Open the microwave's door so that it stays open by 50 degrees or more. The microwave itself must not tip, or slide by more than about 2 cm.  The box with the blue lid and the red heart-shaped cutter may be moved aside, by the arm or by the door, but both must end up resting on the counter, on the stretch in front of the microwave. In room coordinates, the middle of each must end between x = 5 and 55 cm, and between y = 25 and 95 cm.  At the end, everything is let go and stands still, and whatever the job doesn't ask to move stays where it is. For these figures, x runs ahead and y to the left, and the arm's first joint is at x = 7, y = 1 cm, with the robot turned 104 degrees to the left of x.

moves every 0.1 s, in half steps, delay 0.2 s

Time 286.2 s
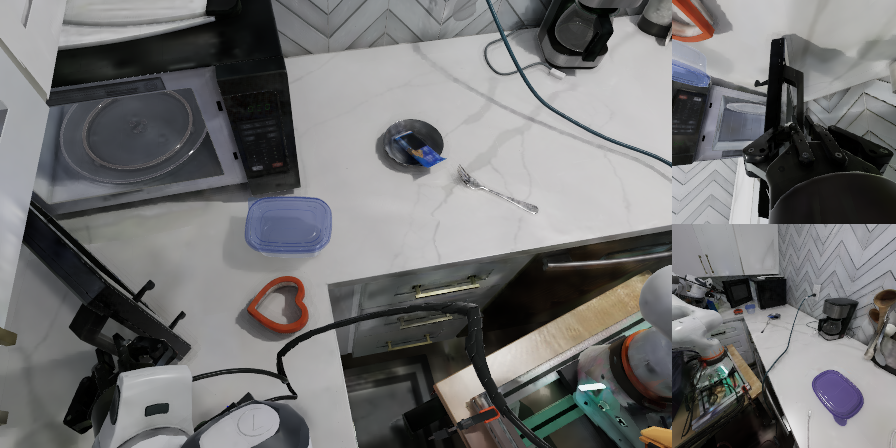C561 R425642282443553563426502432016e581603242

R465498467502504508490
R468498470503504510490
R471500473502504508490
R473500475502504508490
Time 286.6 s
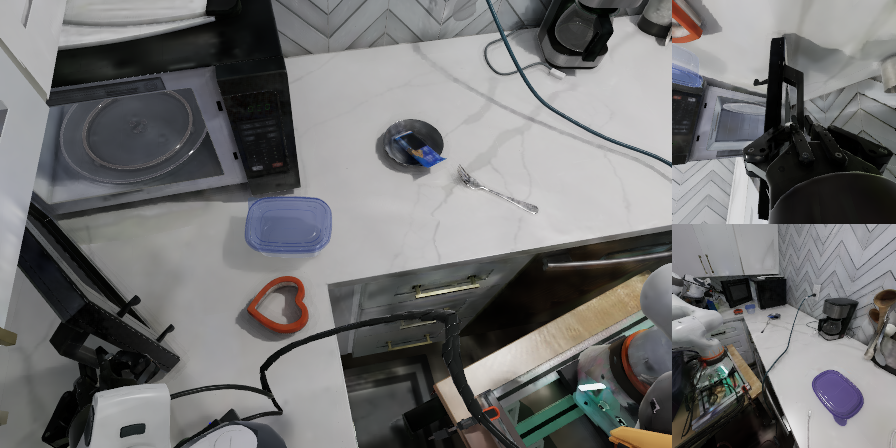C561 R422642279443553563426502432015e577607244

R473500475502504508490
R474500477502504508490
R480500481502504508490
R485500484504504507490
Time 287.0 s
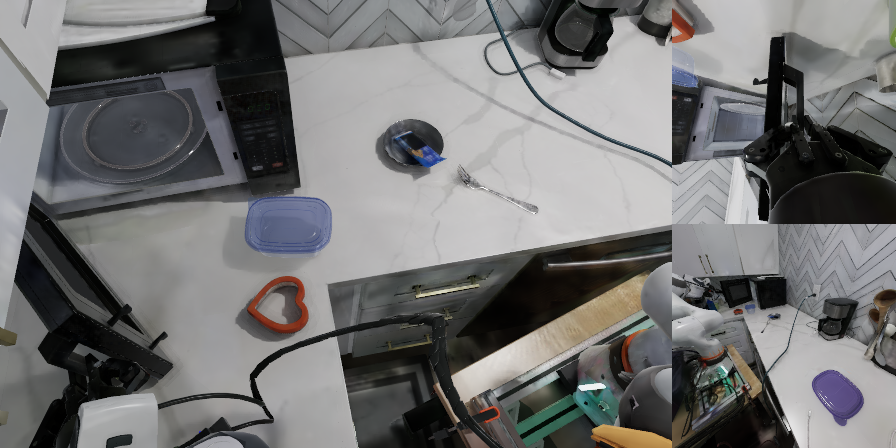C561 R419642277443553563426502433014e575609245

R488500487504504507490
R490500488504504507490
R491500490502504508490
R491500490502504508490
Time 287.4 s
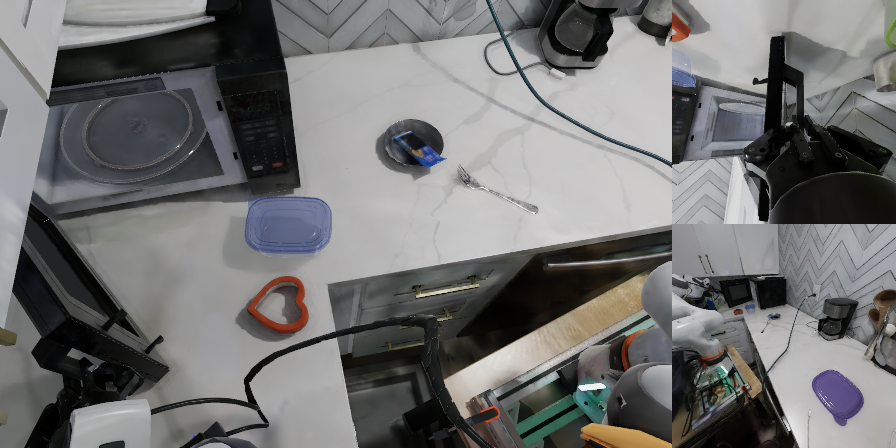C561 R418642276443552564426502433014e573611246

R493500492502504508490
R496500493502504506490
R499500496502504506490
hold
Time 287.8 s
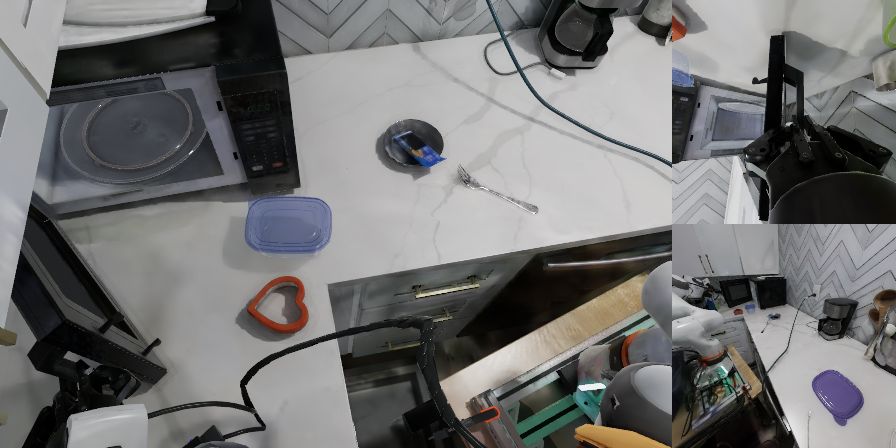C561 R417642275443551564426501433014e573612246

hold
R504500501
R504500501
R504500501
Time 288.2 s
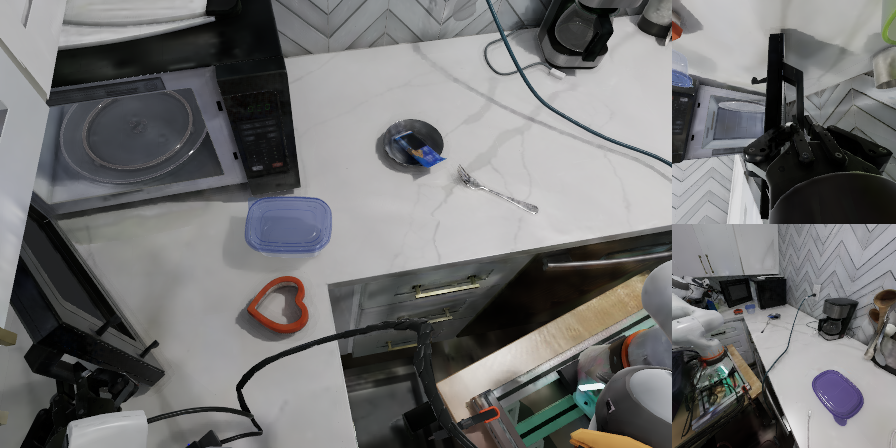C561 R416642274442550565425500434014e572614246

R504500501
R504500501
R504500501
R504500501
R510496497499500498516
R512492492499500498516
R525482478499500498516
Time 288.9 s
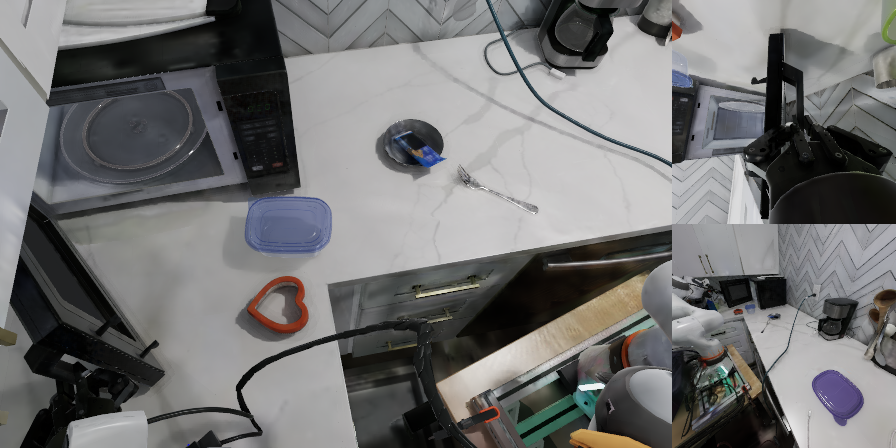C561 R416642274442550565425500434014e573614246

R535478472499500496508
R549472470
R560468471
R575464479498500494505
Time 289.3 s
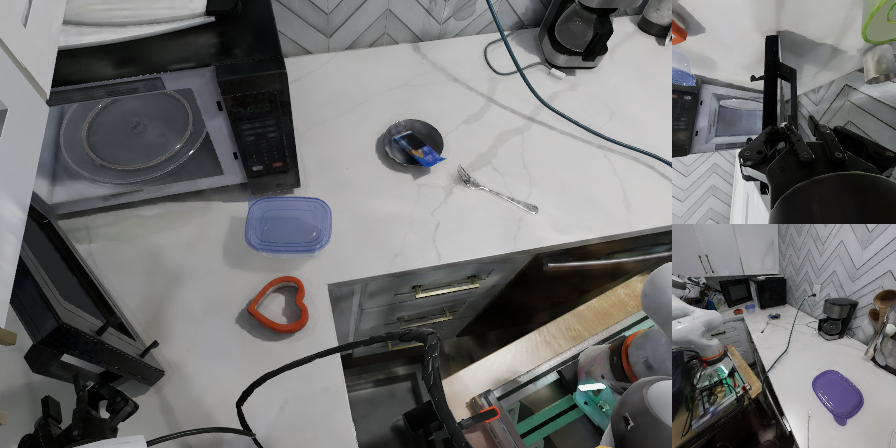C561 R419636267441548565425499434030e576611242

R588464487498500492505
R591472503498500492540
R593480515497500490540
R566500524497498490540
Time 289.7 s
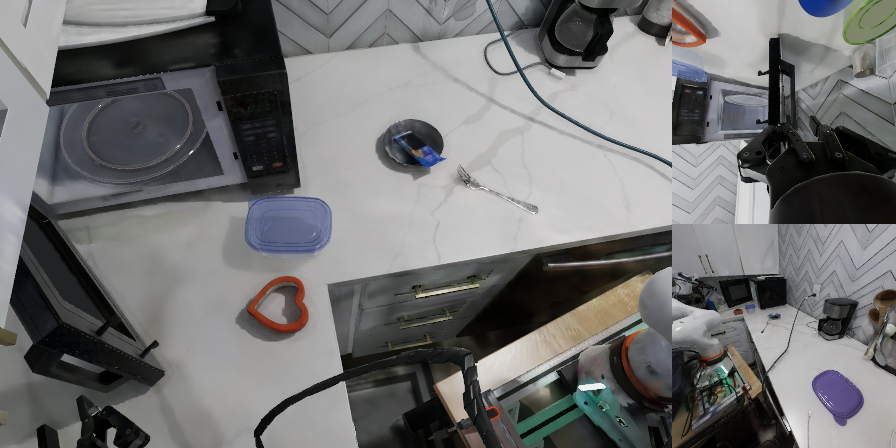C561 R428627261441547566425498434036e584606237

R542518527497498490538
R518530526499496490530
R504532526500494492522
R498528521502494493514
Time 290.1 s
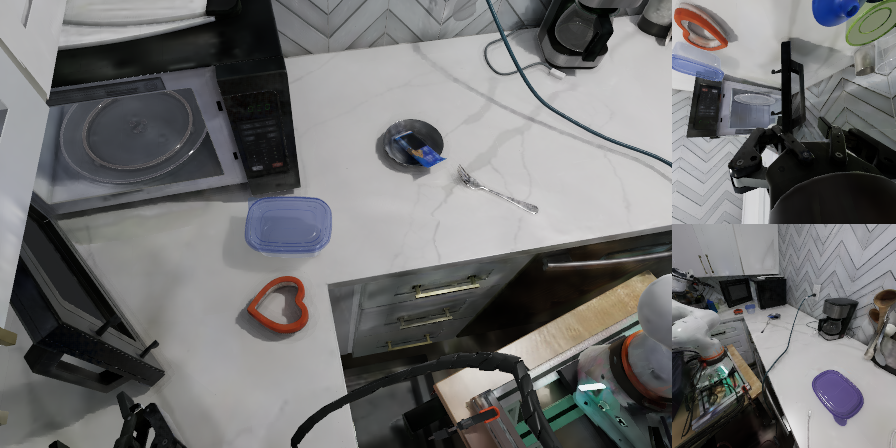C561 R438622260443549566423498436070e593599233

R497526518500494494506
R497520511501492496500
R497514503499492496500
R497508499499494496500
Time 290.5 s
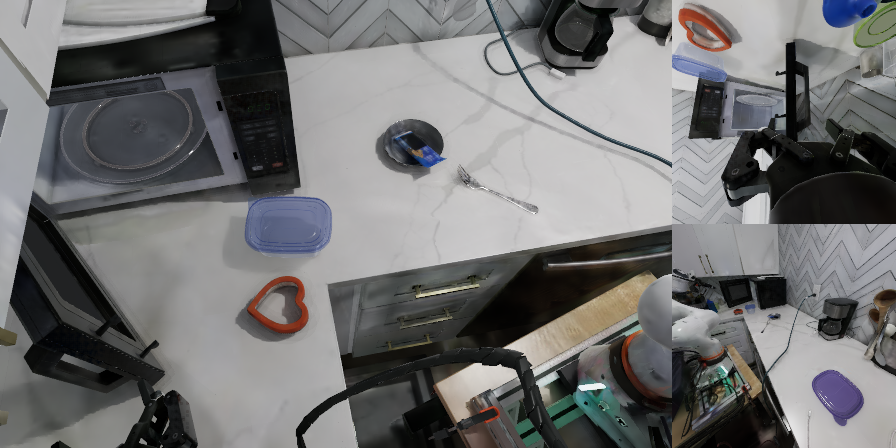C561 R438624263443549567423499436085e593598233

R501504496
R501500496
hold
hold
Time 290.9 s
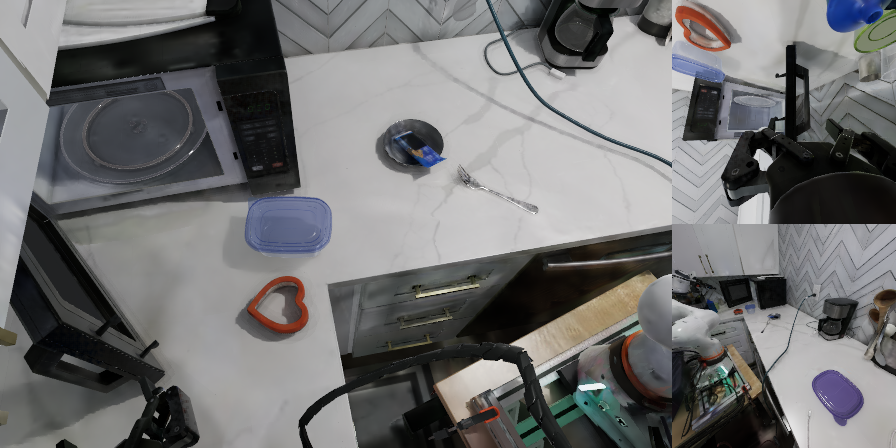C561 R438626263443550565425500434085e594597234

hold
hold
hold
hold
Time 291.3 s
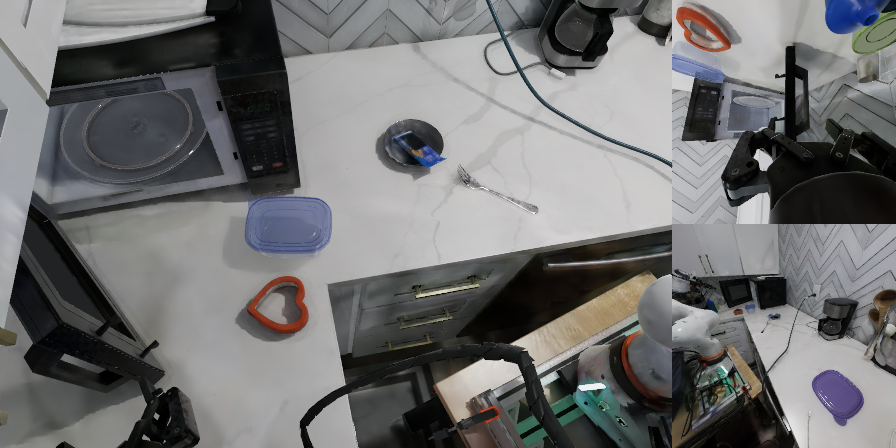C561 R438625263442550565425500433085e594597234

hold
hold
hold
hold
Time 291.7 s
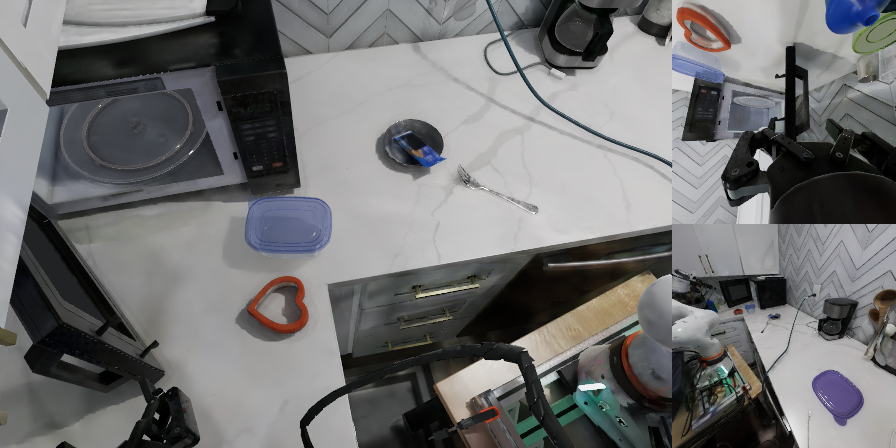C561 R438626263442550565425500433085e594597234

hold
hold
hold
hold
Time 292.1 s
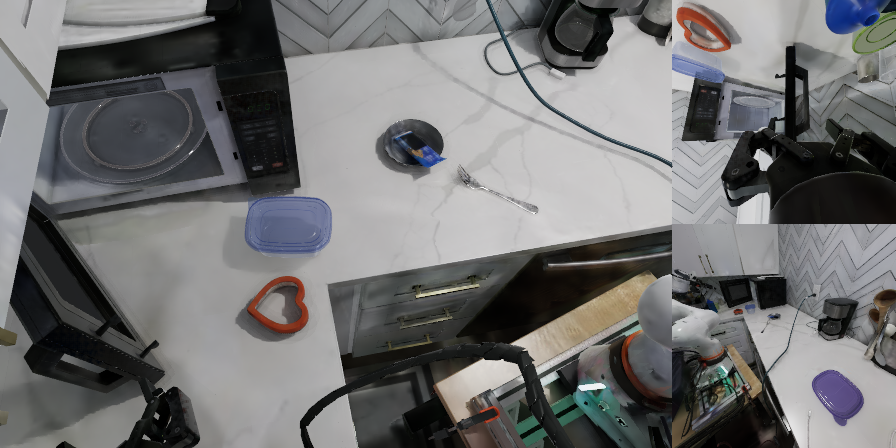C561 R438626263442550565425500433085e594597234

hold
hold
hold
hold
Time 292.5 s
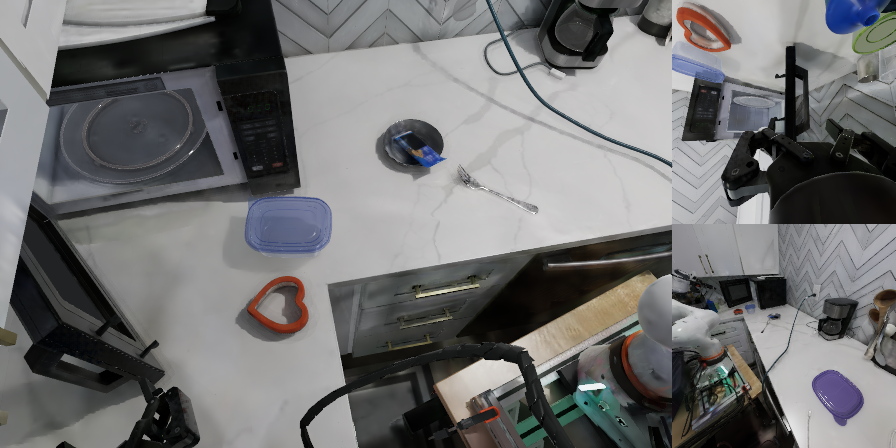C561 R438626263442550565425500433085e594597234

done
